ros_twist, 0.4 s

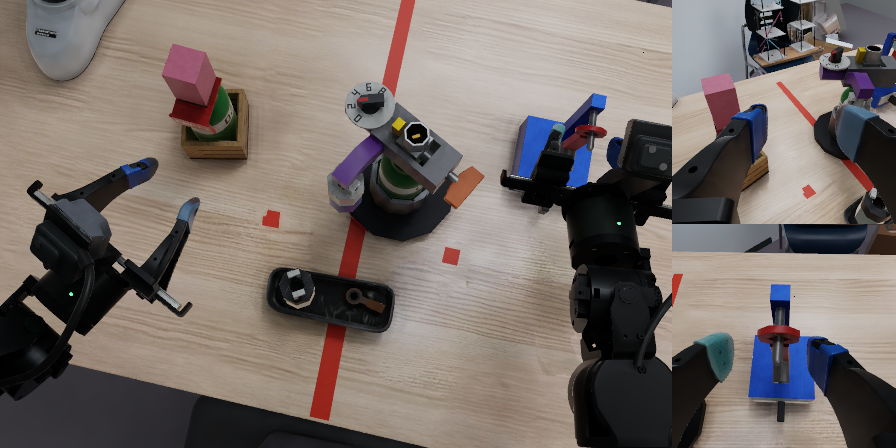R 385 -189 164, 83 1 -56, 0 -100 -2, 50. L 247 180 243, 88 -44 -17, -45 -89 0, 40. Camera 128 11 821, 19 4 -98, 19 -98 0

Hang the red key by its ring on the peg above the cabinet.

right_twist: {linear: {x: -0.167, y: -0.029, z: 0.068}, angular: {x: 0.01, y: -0.16, z: 0.26}}
right_gripper: {position: 0.050}
left_twist: {linear: {x: 0.000, y: 0.000, z: 0.000}, angular: {x: 0.00, y: 0.00, z: 0.00}}
left_gripper: {position: 0.040}
